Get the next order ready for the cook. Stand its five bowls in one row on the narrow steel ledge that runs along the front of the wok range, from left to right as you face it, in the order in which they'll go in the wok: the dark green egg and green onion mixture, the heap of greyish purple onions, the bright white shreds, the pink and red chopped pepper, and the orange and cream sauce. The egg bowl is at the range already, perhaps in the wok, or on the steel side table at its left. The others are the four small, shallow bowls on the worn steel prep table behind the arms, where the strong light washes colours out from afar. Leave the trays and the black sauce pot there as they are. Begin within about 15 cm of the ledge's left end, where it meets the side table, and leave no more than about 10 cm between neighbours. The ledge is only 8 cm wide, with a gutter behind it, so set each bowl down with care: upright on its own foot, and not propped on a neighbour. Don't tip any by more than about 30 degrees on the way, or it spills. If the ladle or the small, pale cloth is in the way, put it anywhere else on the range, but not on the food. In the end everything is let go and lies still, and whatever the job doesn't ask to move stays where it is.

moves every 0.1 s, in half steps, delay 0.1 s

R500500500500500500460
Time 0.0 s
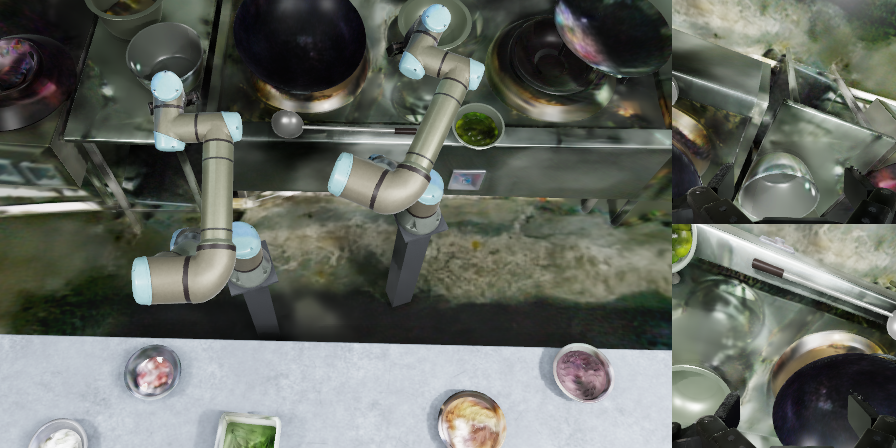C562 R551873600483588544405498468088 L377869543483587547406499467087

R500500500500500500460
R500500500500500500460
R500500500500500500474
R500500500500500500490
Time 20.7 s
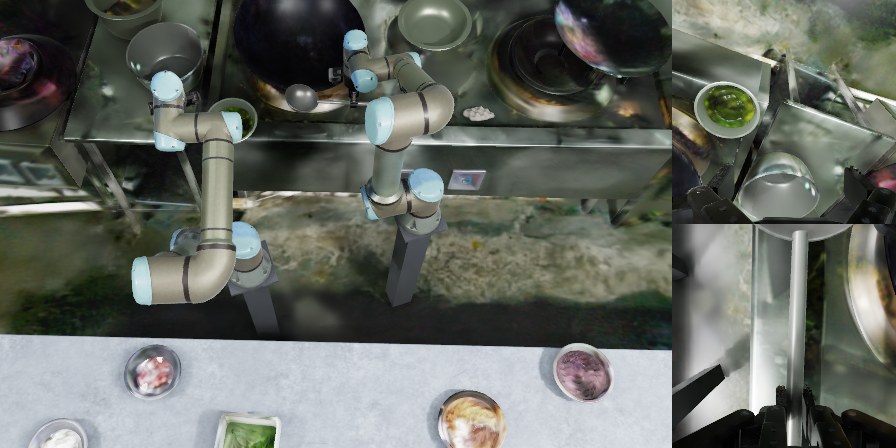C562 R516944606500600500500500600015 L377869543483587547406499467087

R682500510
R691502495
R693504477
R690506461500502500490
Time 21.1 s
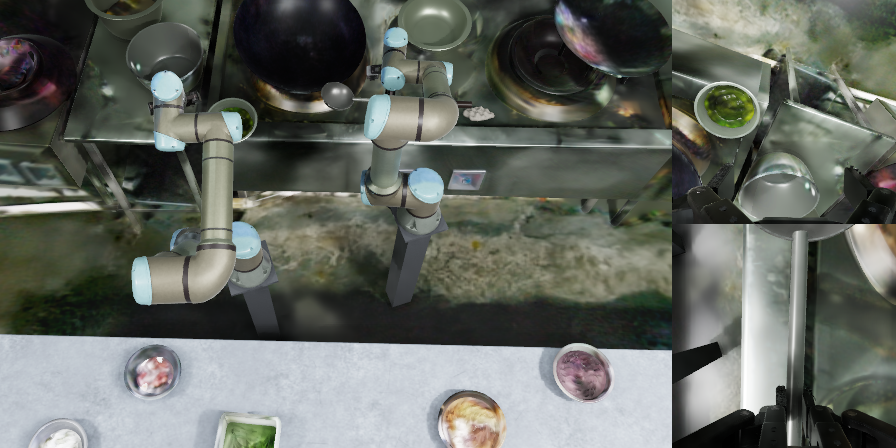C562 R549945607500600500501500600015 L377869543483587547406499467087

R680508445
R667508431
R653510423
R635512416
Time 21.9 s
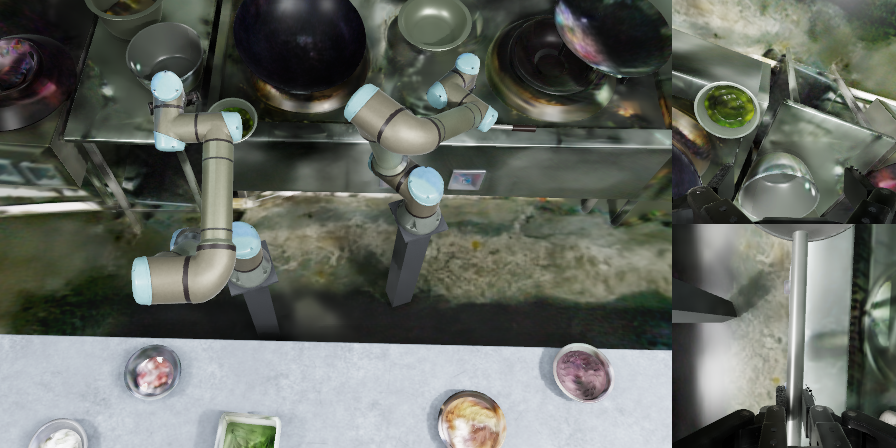C562 R601948583500600500501500600015 L377869543483587547406499467087

R541508453
R524506471
R510502487
R501502496
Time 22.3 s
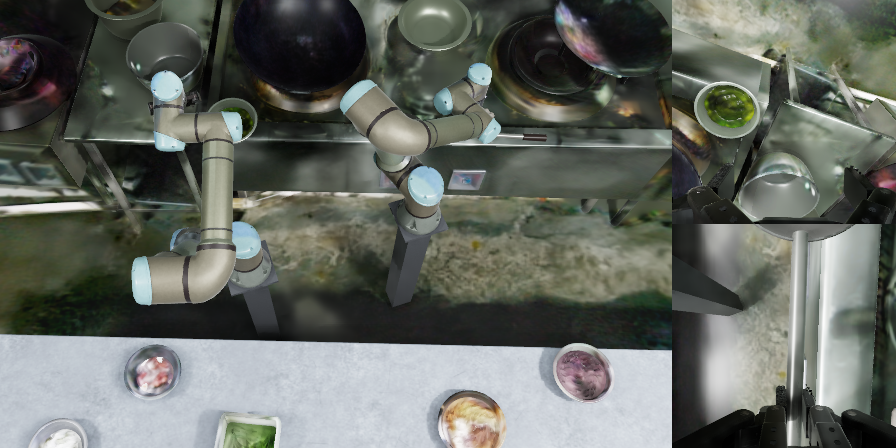C562 R608949575500600500501500600015 L377869543483587547406499467087

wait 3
R510498503
R536490515
R578480533
R622474550
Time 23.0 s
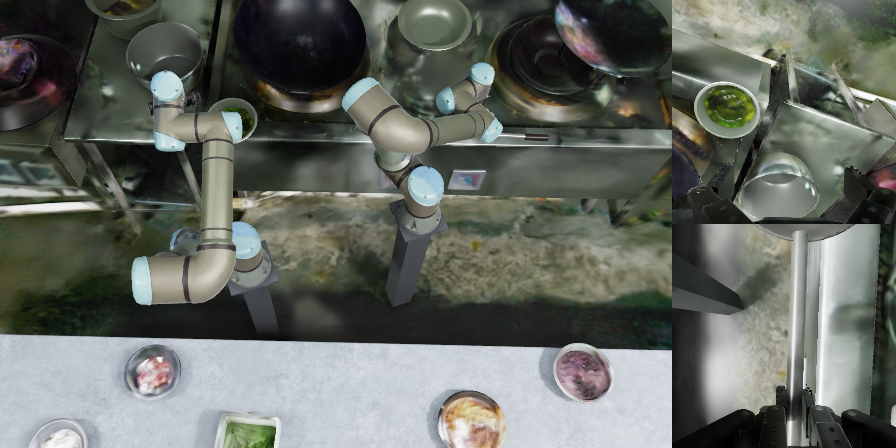C562 R612948576500600500501500600015 L377869543483587547406499467087

R657478561
R687488565
R711504565500502500490
R726524557
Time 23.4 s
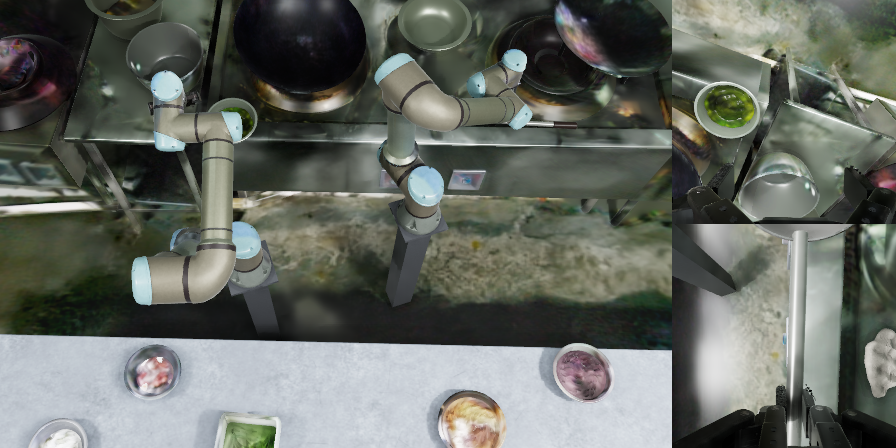C562 R641945587500600500501500600015 L377869543483587547406499467087

R732546547
R725564534
R711576522
R686582511
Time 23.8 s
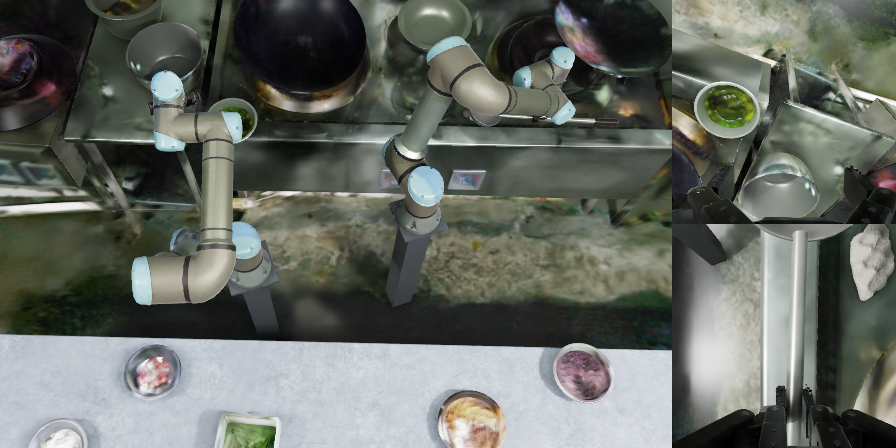C562 R682954595500600500502500600015 L377869543483587547406499467087

R655578502
R618566497
R573544496
R531520498
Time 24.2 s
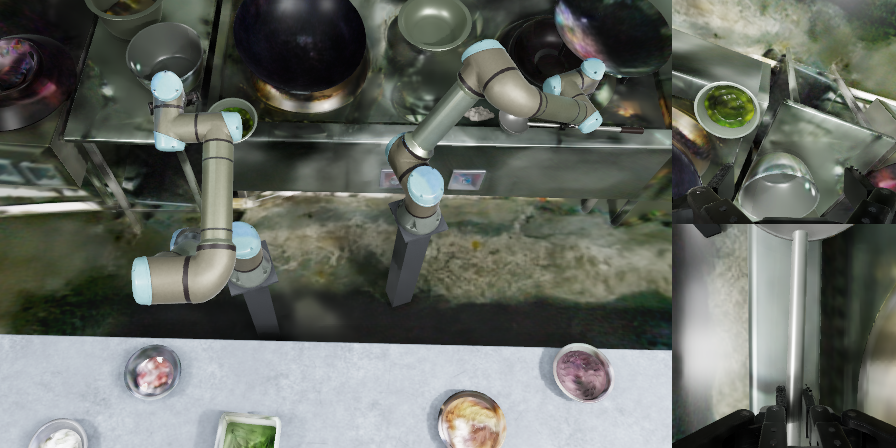C562 R708967595500600500502500600015 L377869543483587547406499467087

R508506501
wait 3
R502510500
R502532500
R500542500
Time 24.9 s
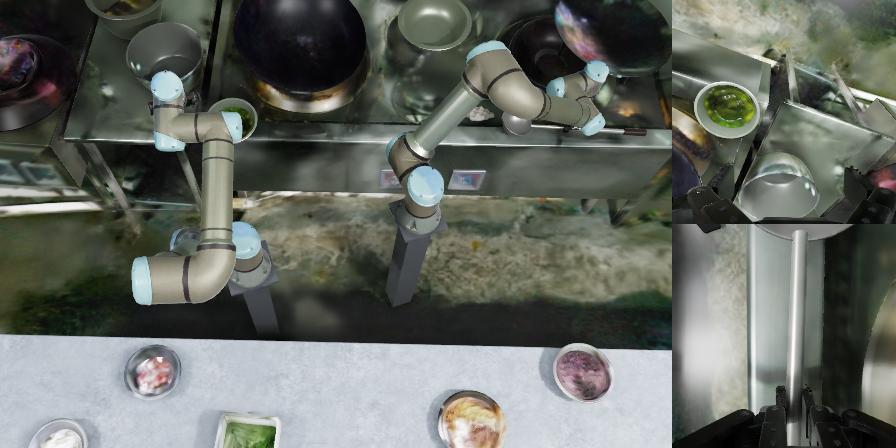C562 R711969595500600500502500600015 L377869543483587547406499467087

R498530500
R498510500
hold
hold
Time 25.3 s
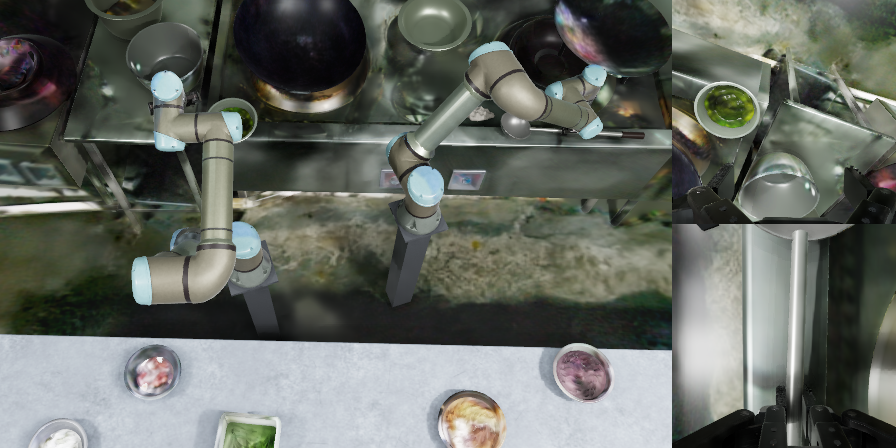C562 R711974595500600500502500600015 L377869543483587547406499467087

hold
R498504500
R498506500
R498506500
R500506500
R500500500
hold
R498498500
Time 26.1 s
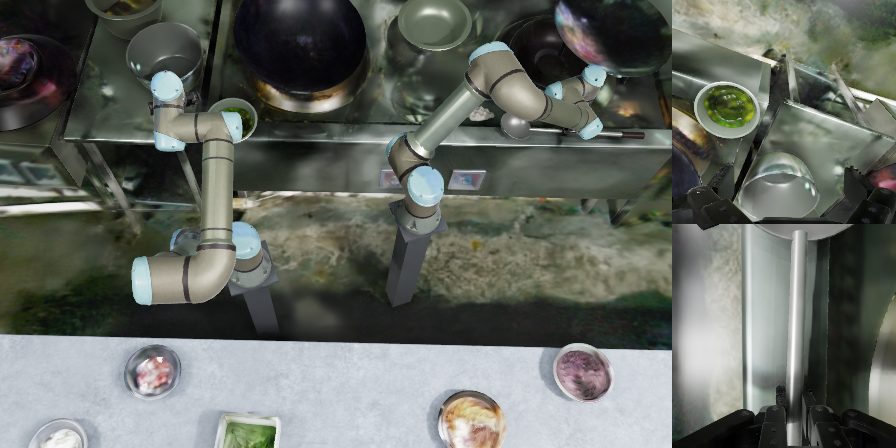C562 R711974595500600500502500600015 L377869543483587547406499467087

hold
R500498500500500500530
R500498500500500500530
R500498500500500500530
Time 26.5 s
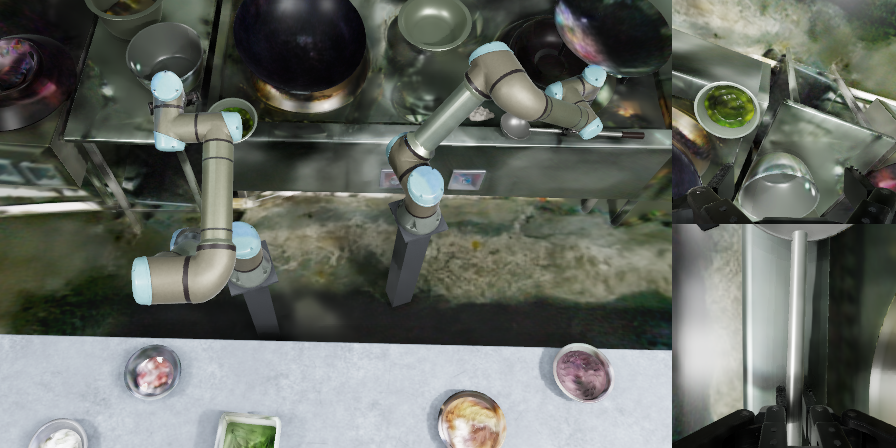C562 R711974595500600500502500600020 L377869543483587547406499467087

R500498500500500500521
R502450500500500500508
R502400500
R502362500
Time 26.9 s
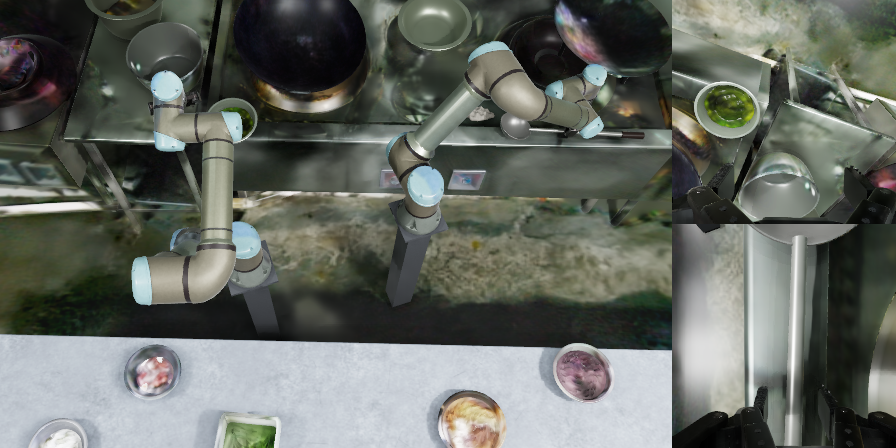C562 R710970595500600500502500600045 L377869543483587547406499467087

R500364500
R500414500
R502462500
hold
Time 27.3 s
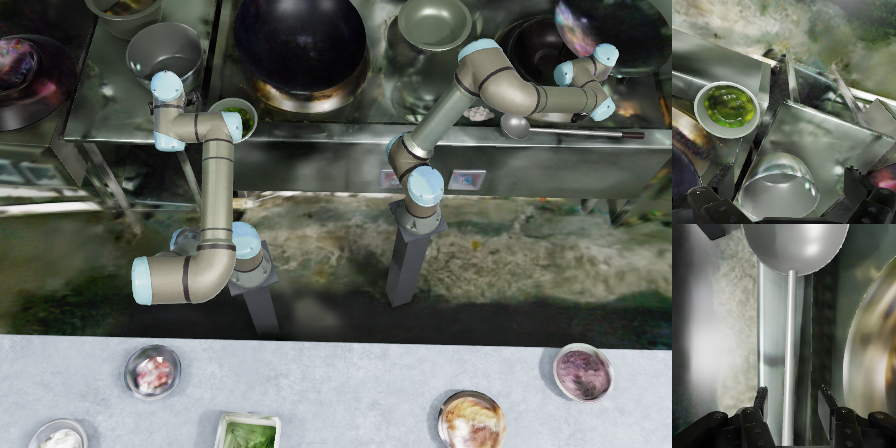C562 R711949595500600500502500600045 L377869543483587547406499467087

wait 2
R505500493500504498500
R519500468501512496500
R536500430501528494500
R554498391499542492500
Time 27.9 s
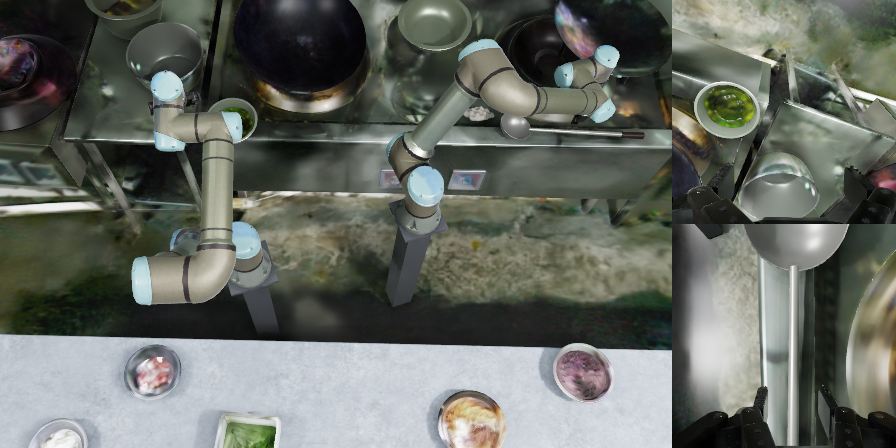C562 R712950594501600500505500600045 L377869543483587547406499467087

R565498354499558490500
R572498320500568488500
R571496288500580484500
R563494260501588482500
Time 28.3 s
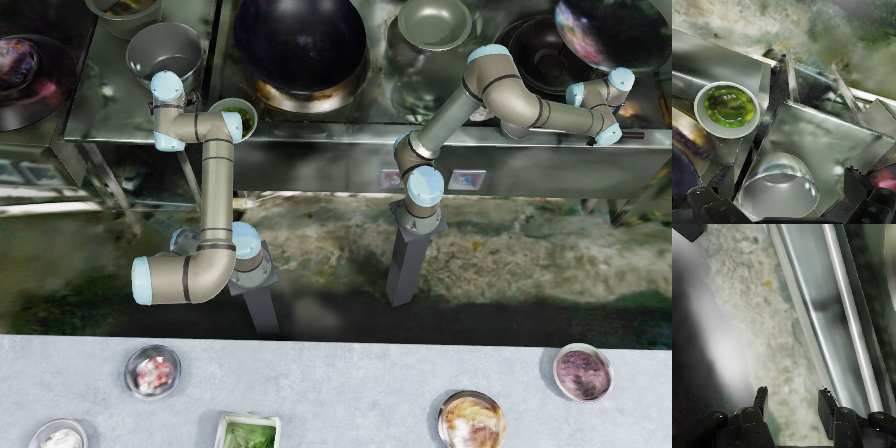C562 R725949565508600498542498591045 L377869543483587547406499467087

R548492236501596480500
R528492217501602478500
R504490206499606476500
R476490200500610474500
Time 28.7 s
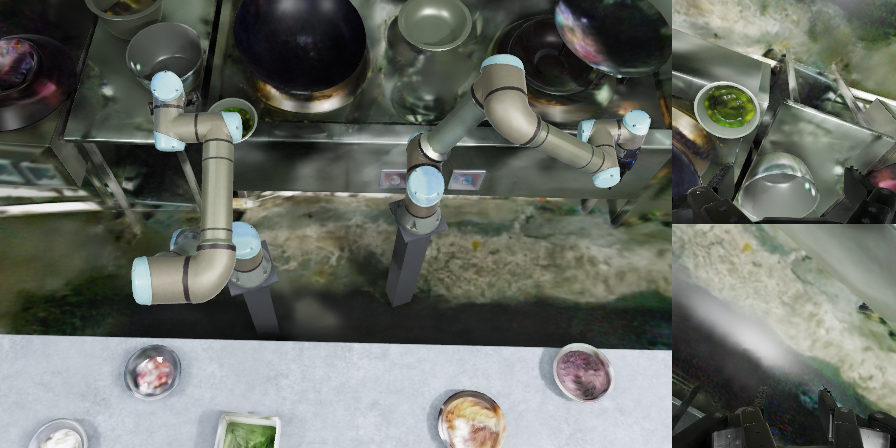C562 R733948517518598491586489550045 L377869543483587547406499467087

R450488200500610474500
R425486208500610472500
R403484221498608471500
R382484241498604471500
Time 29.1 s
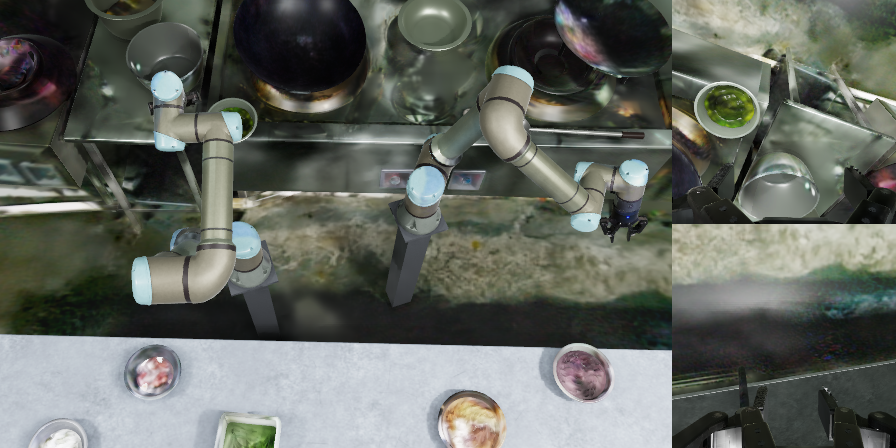C562 R724946463523594476595473484045 L377869543483587547406499467087

R368484265498600471500
R358484292496592471500
R358486322494586473500
R362488349493574477500
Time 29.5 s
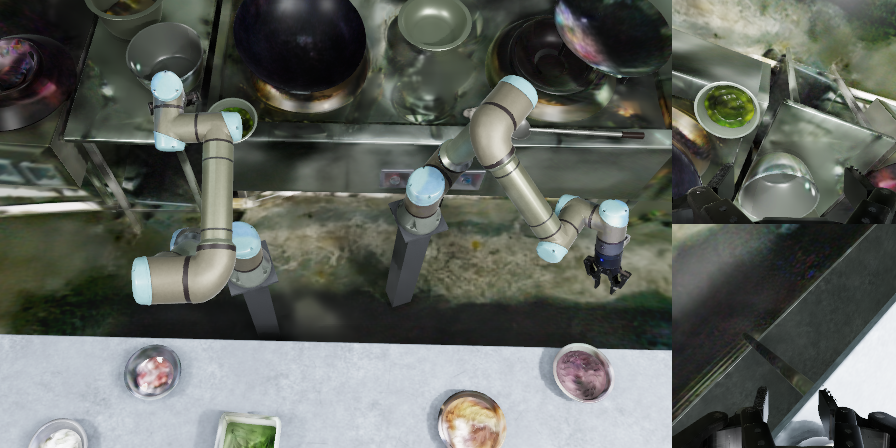C562 R700943421520590460562457434045 L377869543483587547406499467087

R376488379495564479500
R394490406496552483500
R420492436496538487500
R451494463497524492500
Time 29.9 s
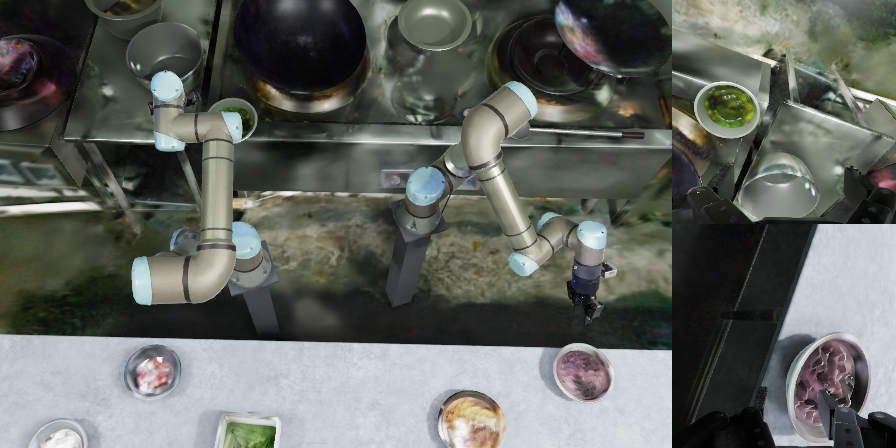C562 R679941400514586451527449418045 L377869543483587547406499467087

R478496485499510496500
R494498497
hold
hold
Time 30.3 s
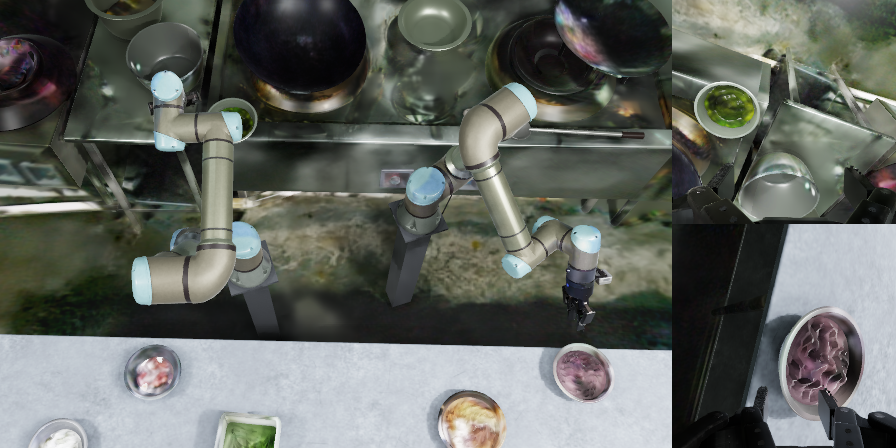C562 R674941396512585449520448417045 L377869543483587547406499467087

hold
R505528482
R516592446
R522654414
R519648424
R508582461
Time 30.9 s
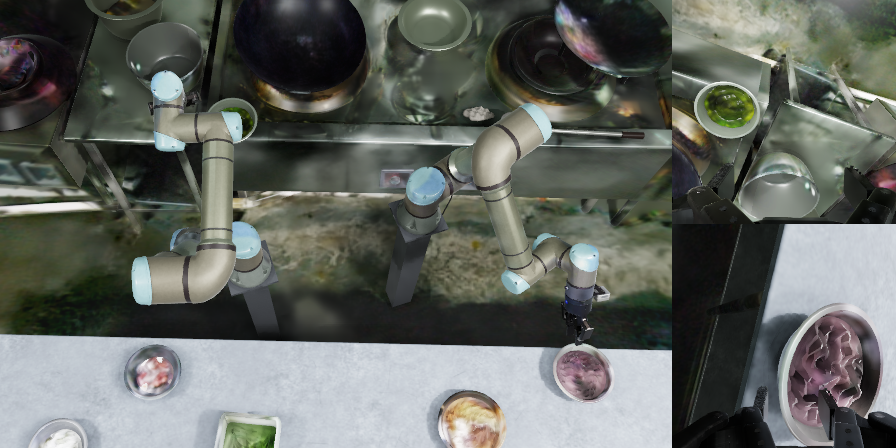C562 R677958387512585449520448417045 L377869543483587547406499467087

R501522490
hold
hold
hold
R500500498500500500460
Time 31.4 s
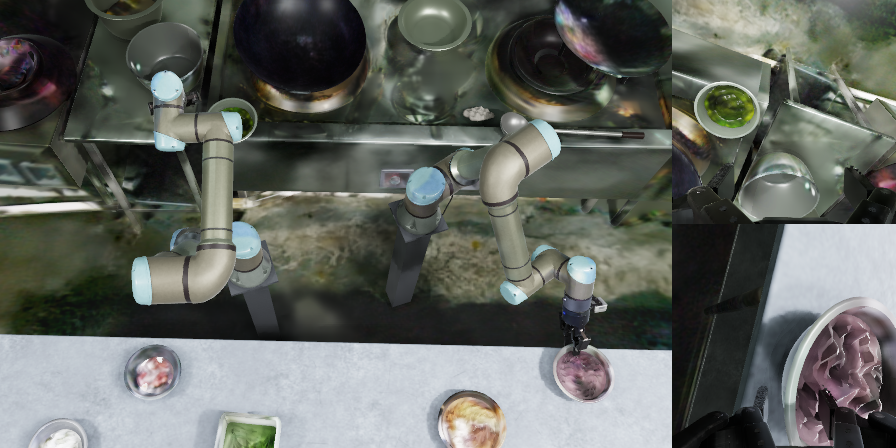C562 R678965384512585449520448417045 L377869543483587547406499467087

R500500498500500500460
R500500498500500500460
R500500500500500500472
R500498500500500500487
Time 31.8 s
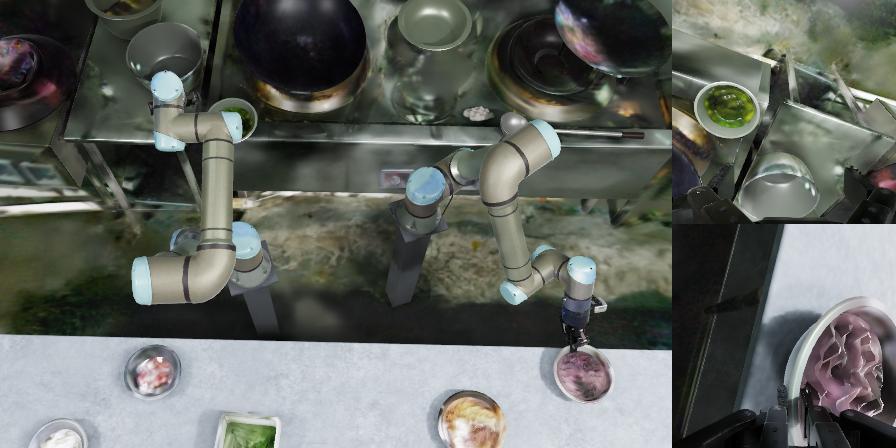C562 R678965384512585449520448417013 L377869543483587547406499467087

R500498500500500500488
R502498500500500500488
hold
R502478498
R500458500
R500412500
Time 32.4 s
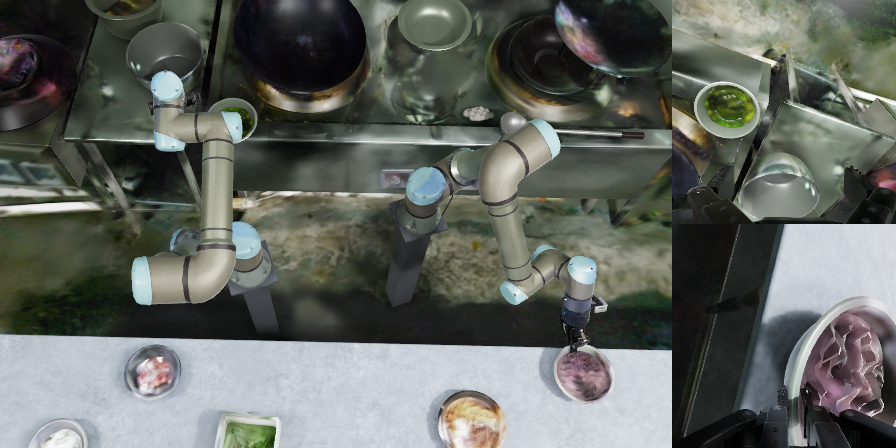C562 R678963384512586450520448417012 L377869543483587547406499467087

R500384500
R502362498
R502364498
R500412500
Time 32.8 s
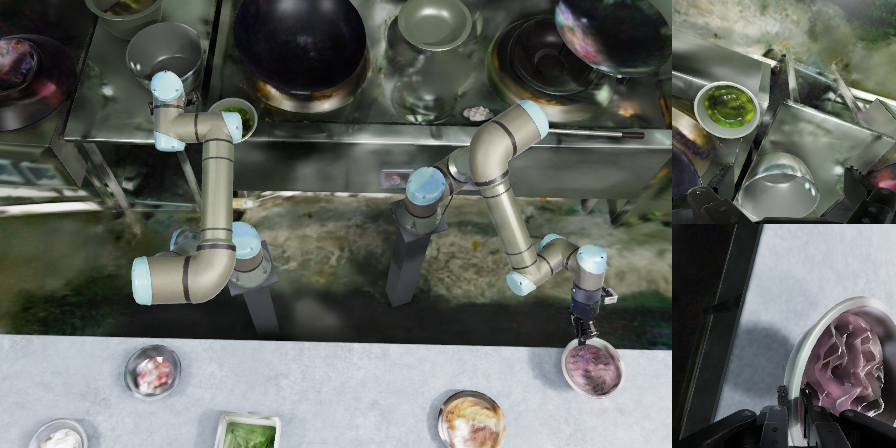C562 R678943384512586450520448417012 L377869543483587547406499467087

R500460500
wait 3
R505500507
R519496525500498500490
R541490554502496500490
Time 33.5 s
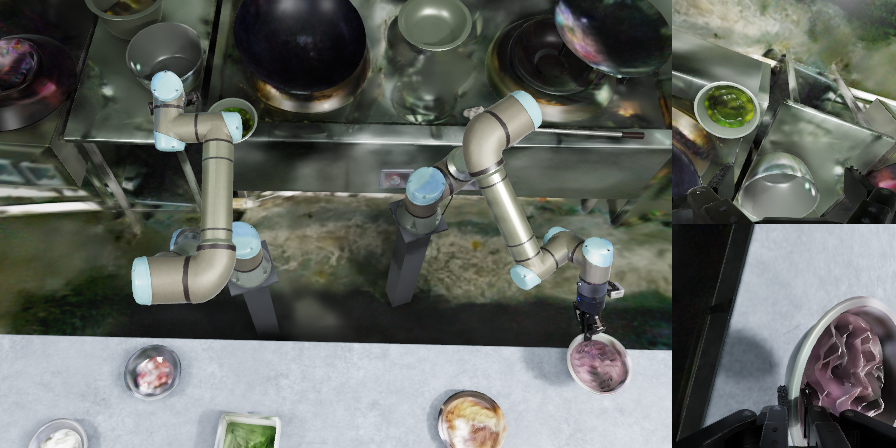C562 R678935384512585449520448417012 L377869543483587547406499467087

R560480585504492501490
R576474616504492501490
R584464643504490499490
R590460673504488499490
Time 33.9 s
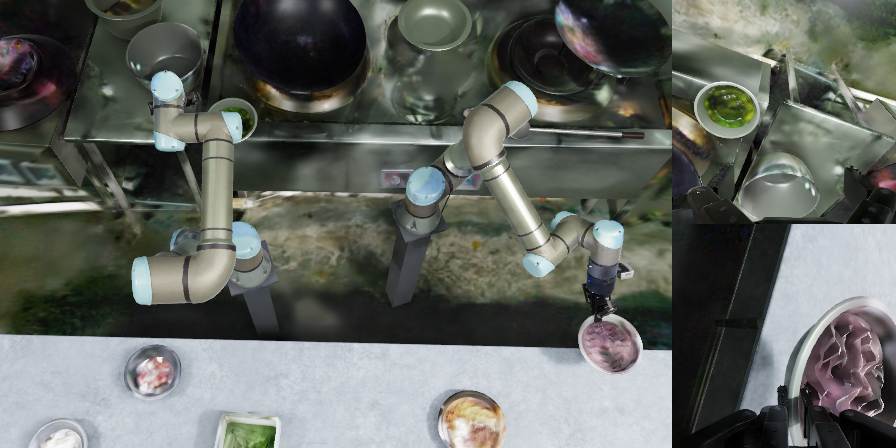C562 R689932401514587452524450417012 L377869543483587547406499467087

R587452698506486499490
R579448724504484501490
R562444743504482501490
R543442761504482503490
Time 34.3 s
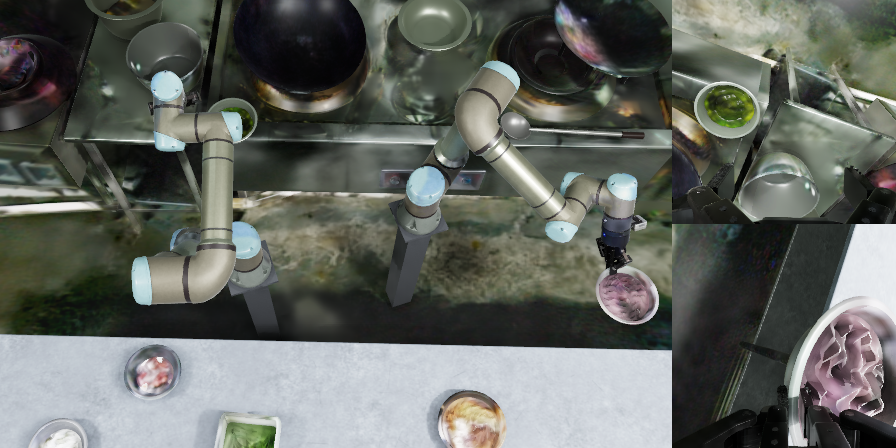C562 R704924438518588457531453417012 L377869543483587547406499467087

R520440770504482503490
R493436776502480502490
R462436775500478500490
R435432770498478500490
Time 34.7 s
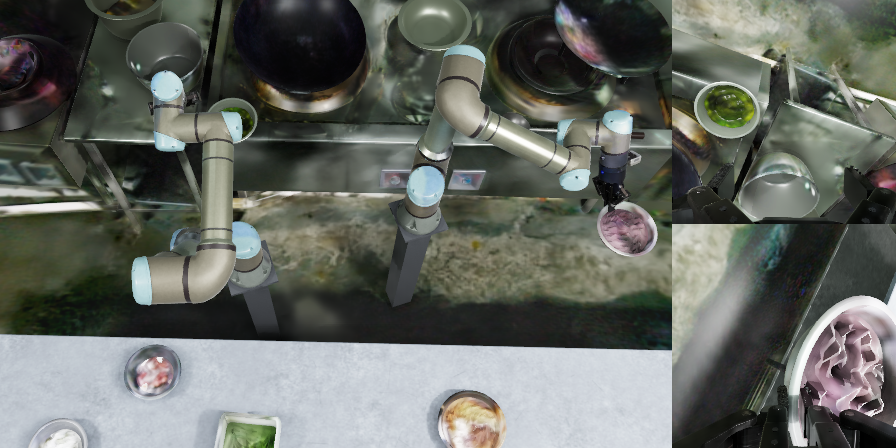C562 R707915480521589460540455420012 L377869543483587547406499467087

R409434756498478500490
R387432736496478499490
R366434715496478497490
R351436691494478497490
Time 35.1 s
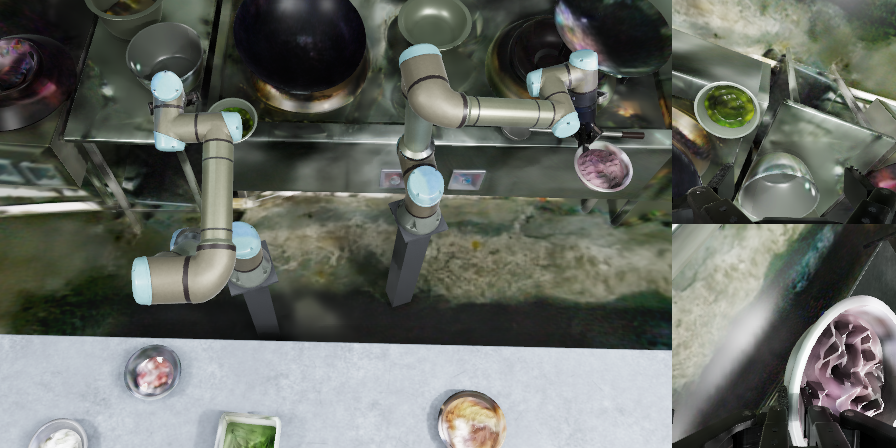C562 R689902533527589463553454428012 L377869543483587547406499467087

R341438663497478495490
R337440636495478495490
R339444608497480493490
R344448585495480493490
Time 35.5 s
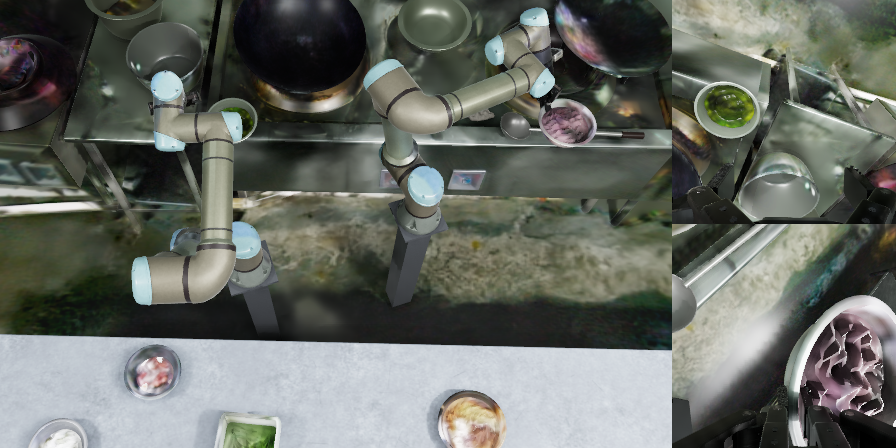C562 R661892562534587465561451438012 L377869543483587547406499467087

R356452562497482492490
R370456546497482492490
R387462530499484494490
R404468521499486494490
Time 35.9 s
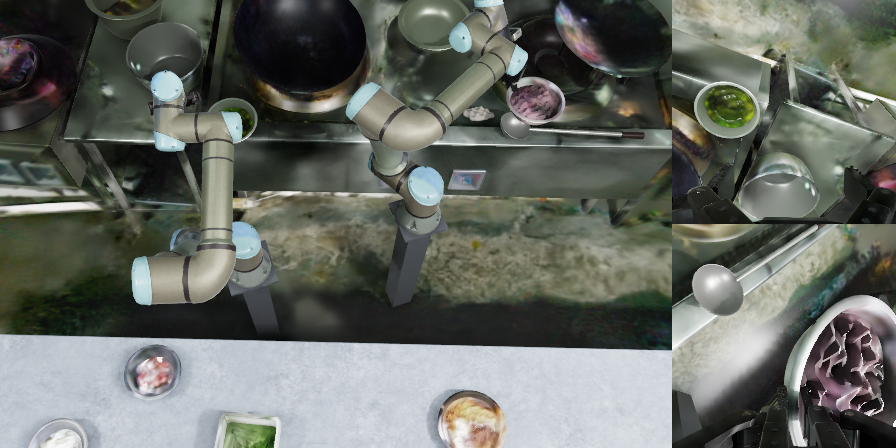C562 R635884573542585468565447446012 L377869543483587547406499467087

R424474511499490494490
R445480506499494496490
R467486501
R486492500
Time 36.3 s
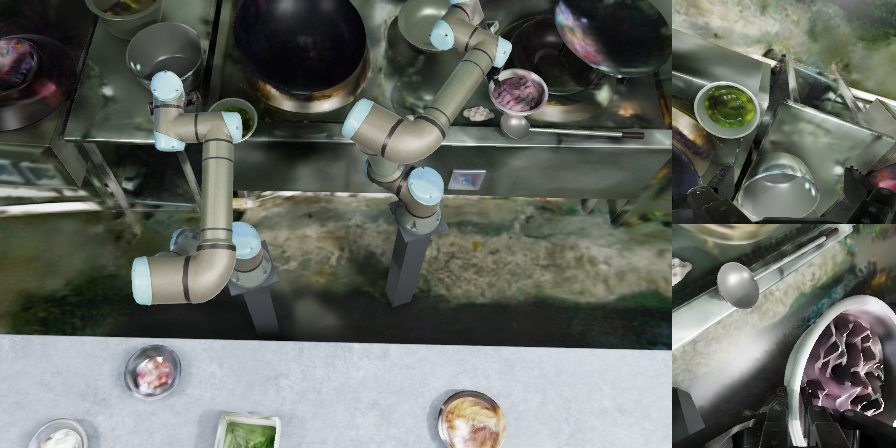C562 R622880575546583470567445450012 L377869543483587547406499467087

R496498499
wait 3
R497500504500496498490
R489504519500492498490
R476510539500486500490
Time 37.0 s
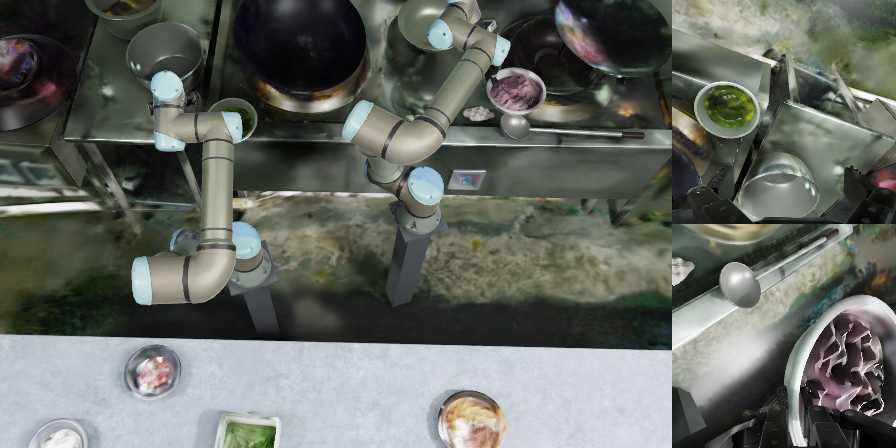C562 R620879576547583470567445451012 L377869543483587547406499467087

R461520561500480500490
R444526581500474500490
R421534598500468498490
R400540607498464500490
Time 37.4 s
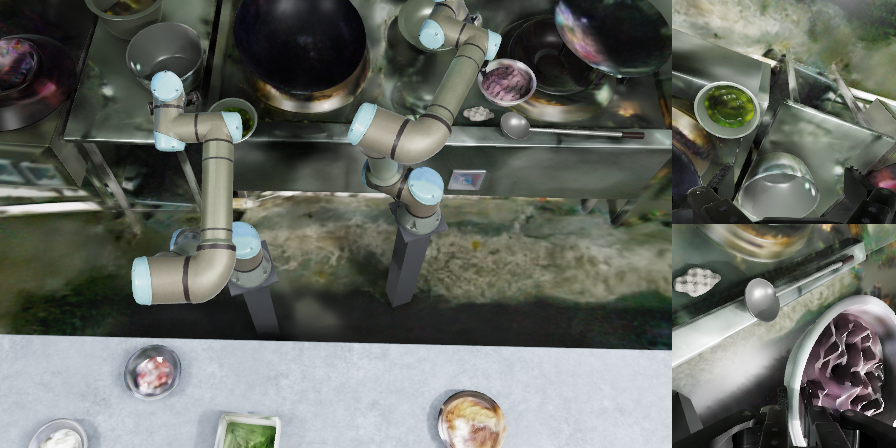C562 R612883587551583477573444460012 L377869543483587547406499467087

R377544614500458498490
R351552612500454500490
R325558606500450498490
R299568592500448498490
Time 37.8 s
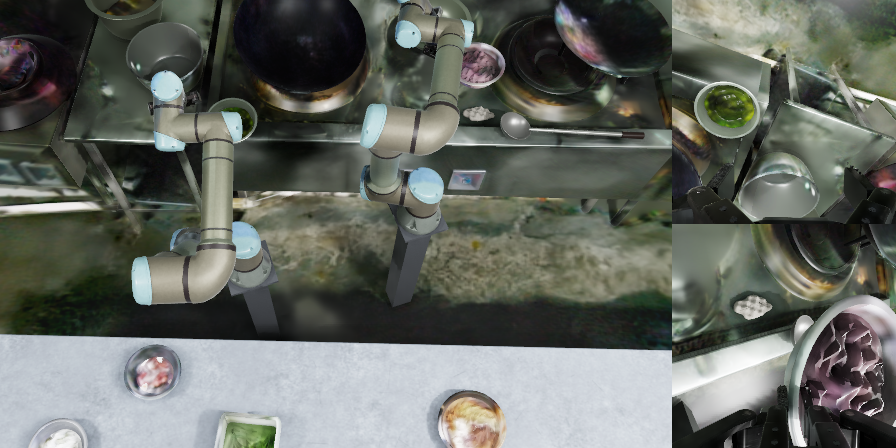C562 R593890605555583489580444478012 L377869543483587547406499467087

R277572577500446498490
R258576552500444500490
R246580526500444500490
R238580497502444498490
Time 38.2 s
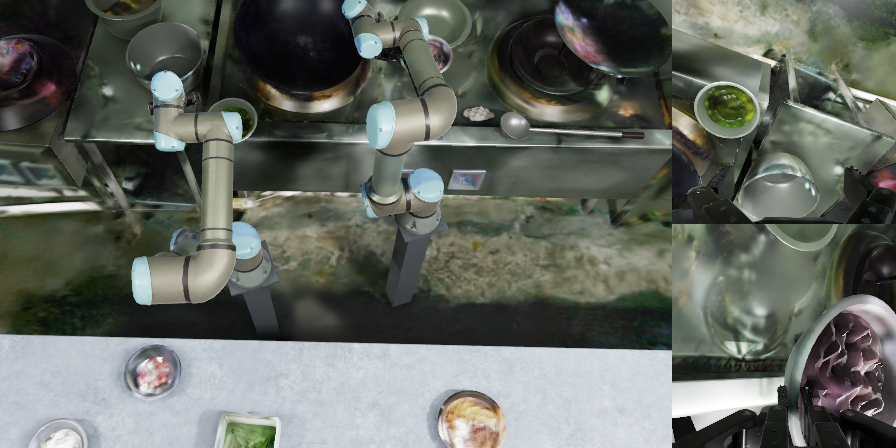C562 R548904620556582511582443509012 L377869543483587547406499467087

R236584468500444498490
R242584437500444498490
R252586412500446498490
R270582388502448500490
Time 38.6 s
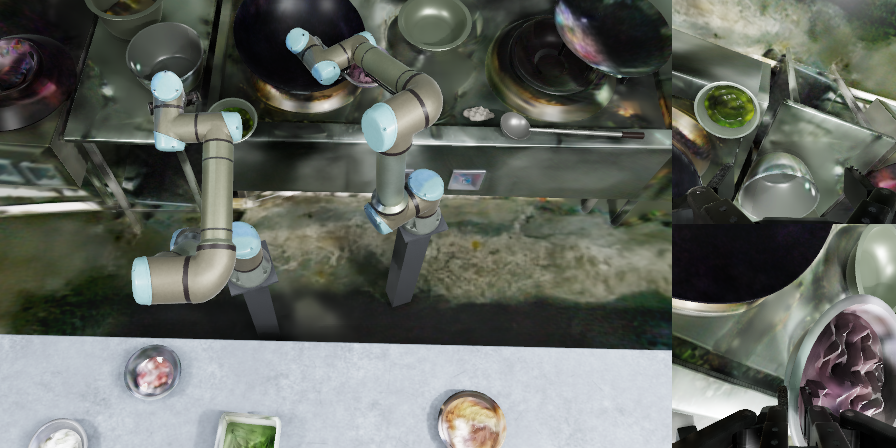C562 R501919614549582530573442537012 L377869543483587547406499467087

R294582373500452498490
R317574365502454500490
R344572360500460498490
R370560366502464500490
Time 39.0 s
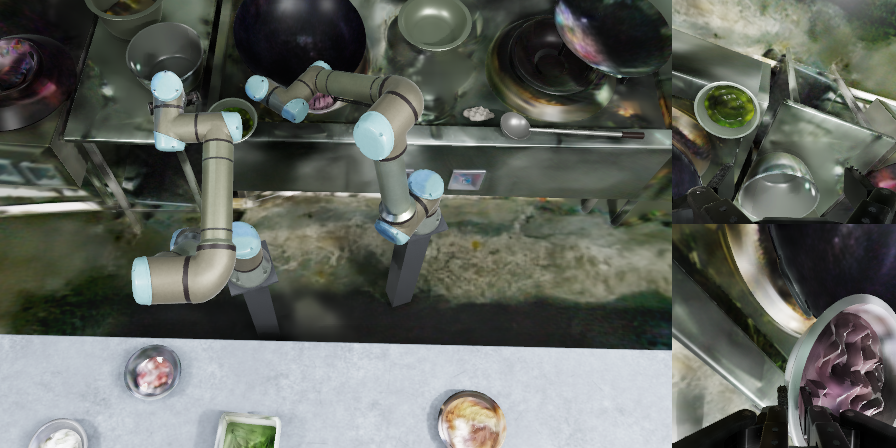C562 R464933591538581545559442556013 L377869543483587547406499467087

R398554378500470498490
R420542398502474500490
R447534422500482500490
R466520453500488500490
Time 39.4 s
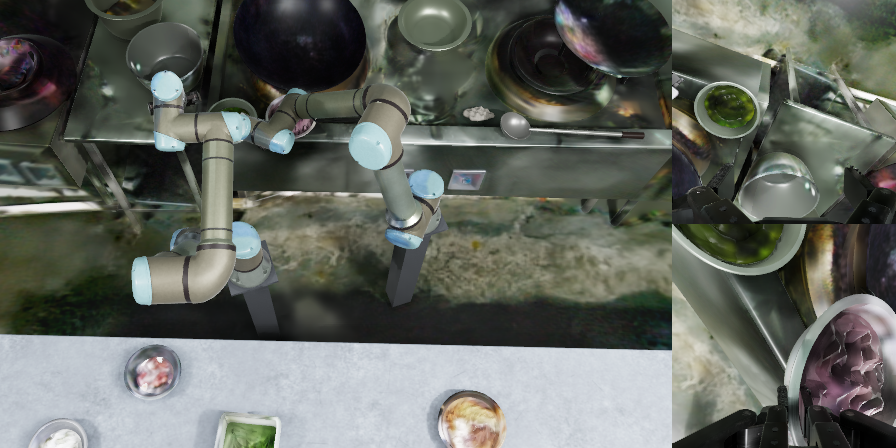C562 R445942570529581551547441566013 L377869543483587547406499467087

R489512480
R497504493
hold
hold
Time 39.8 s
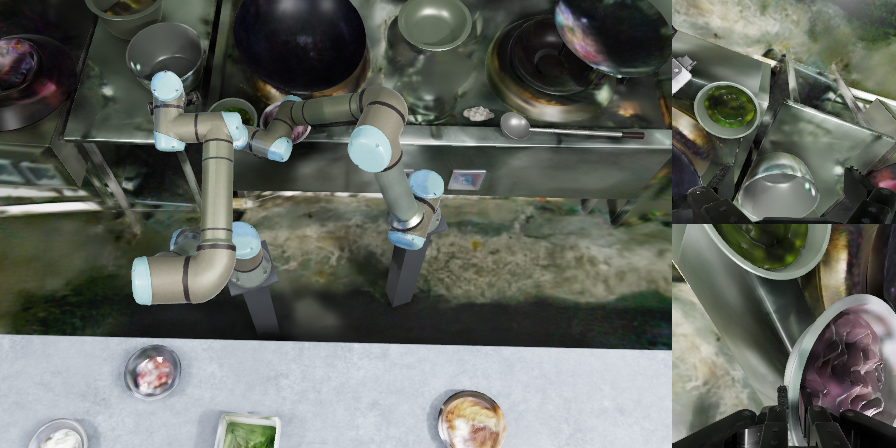C562 R443944565527581552545441568013 L377869543483587547406499467087

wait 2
R497528524
R496588572
R504642616502500500490
R513636605
R512574556
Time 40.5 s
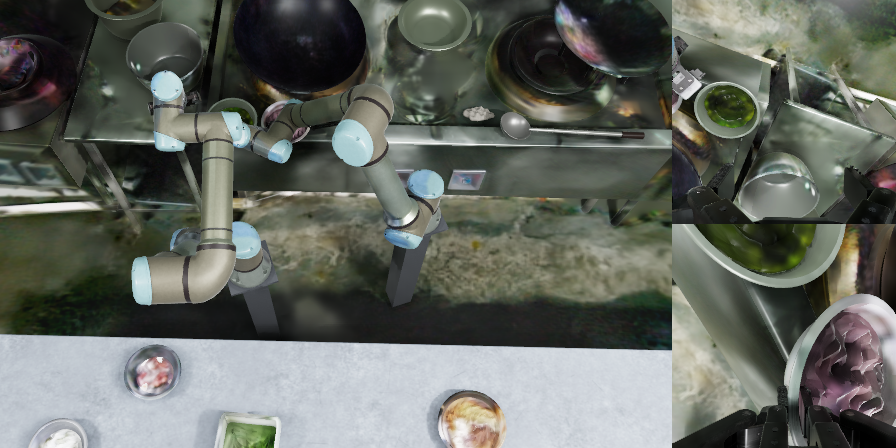C562 R442960578527581553545441567013 L377869543483587547406499467087

R506522515
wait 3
R500502500
R500504500
R500506500
R500506500
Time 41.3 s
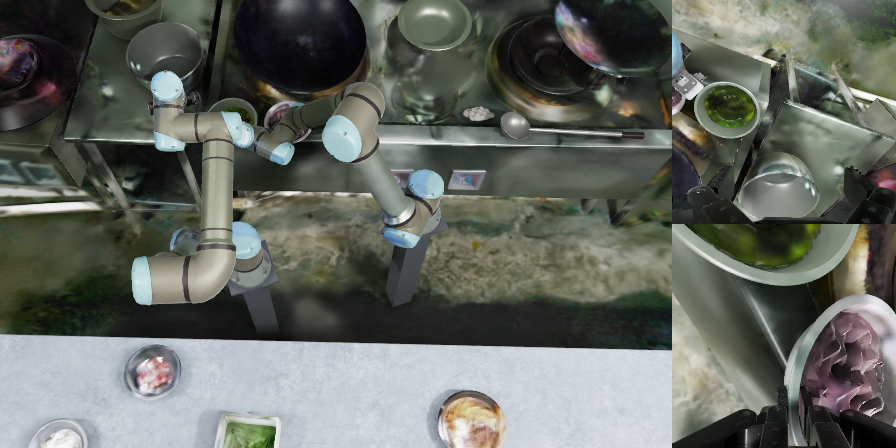C562 R443966583527580553545441567013 L377869543483587547406499467087

R500506500
R500506500
R500508500
R502506500
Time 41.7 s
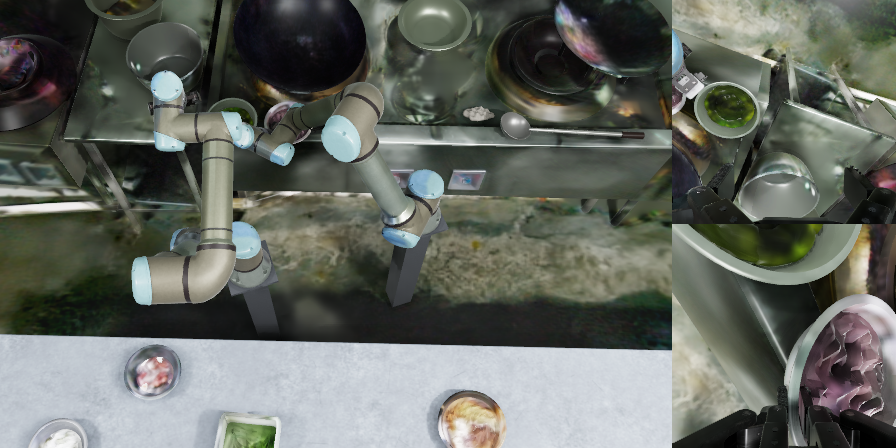C562 R443967583527580553545441567013 L377869543483587547406499467087

R502506500
R500506500
R500508500
R500508500
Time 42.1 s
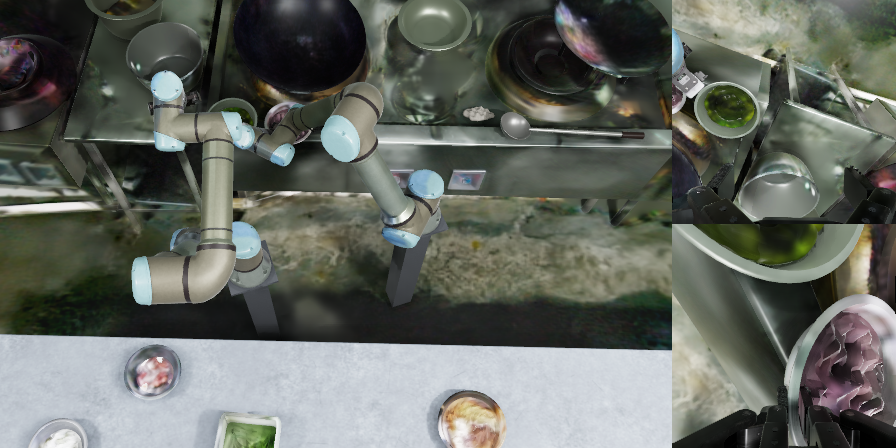C562 R443968583527580553545441567013 L377869543483587547406499467087

R500500500
hold
hold
hold
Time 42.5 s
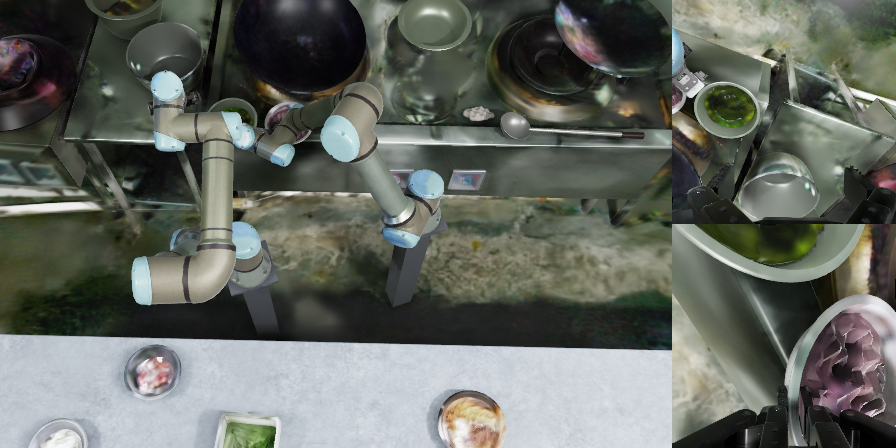C562 R444968583527580553544441567012 L377869543483587547406499467087

R498500500500500500533
R498500500500500500533
R498500500500500500533
R500500500500500500522
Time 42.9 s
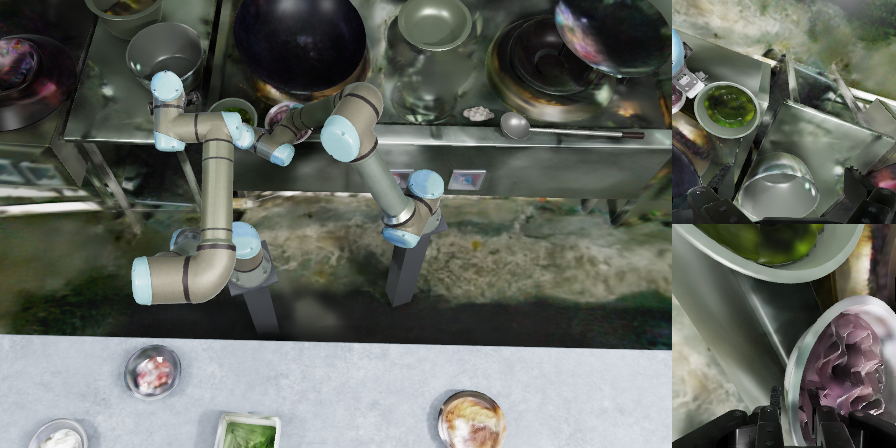C562 R443968583527580553544441567029 L377869543483587547406499467087

R488462474500500500510
R473422450
R462390428
R462390430
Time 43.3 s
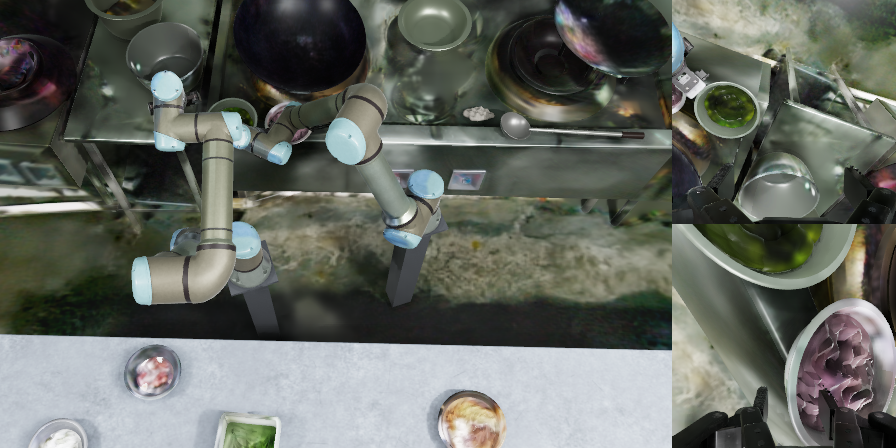C562 R441960577527580553544441567045 L377869543483587547406499467087

R476430454
R489468480
hold
hold
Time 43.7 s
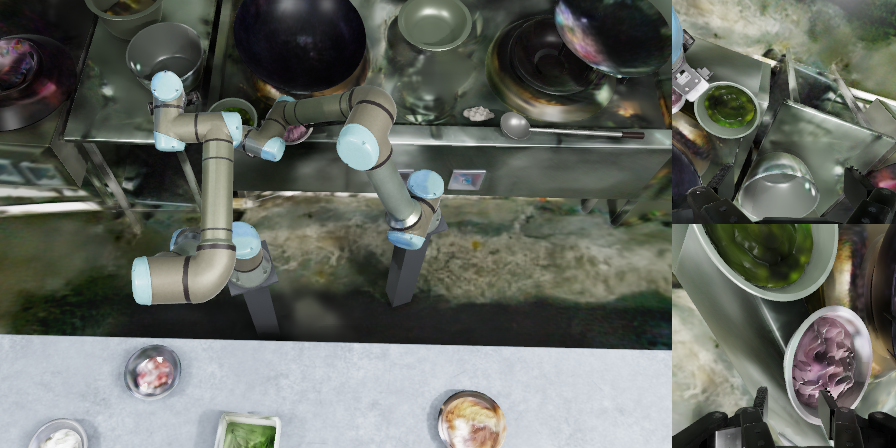C562 R437948570527580553544441567045 L377869543483587547406499467087

R505500505
R517498525500504500500
R535494552500510500500
R557492581500516500500
R580488602498522500500
R606488622498526500500
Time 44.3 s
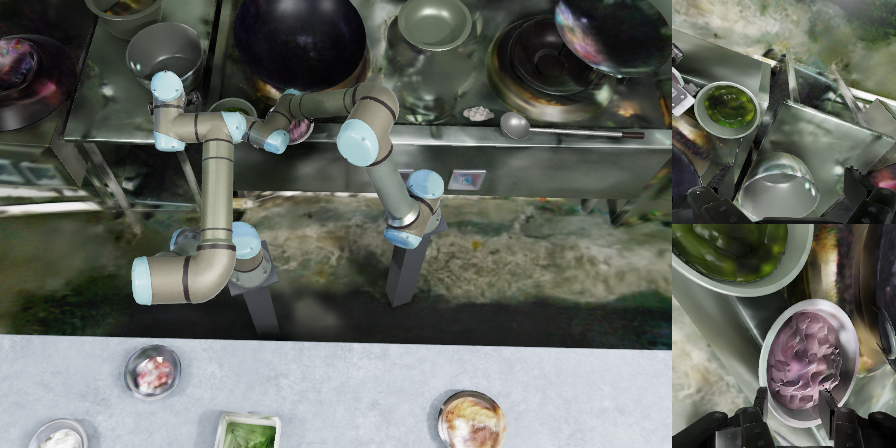C562 R444947580530580551549441564045 L377869543483587547406499467087

R630484634498530502500
R653484641498534502500
R678482641498538502500
R701482636498540500500
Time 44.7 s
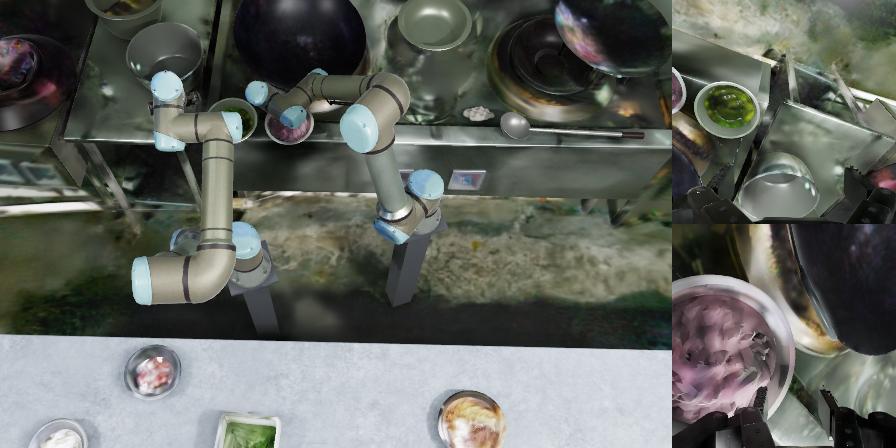C562 R468945604539581543561442554045 L377869543483587547406499467087

R725480623498542500500
R743480610498546502500
R758482588498548502500
R770482565498548502500
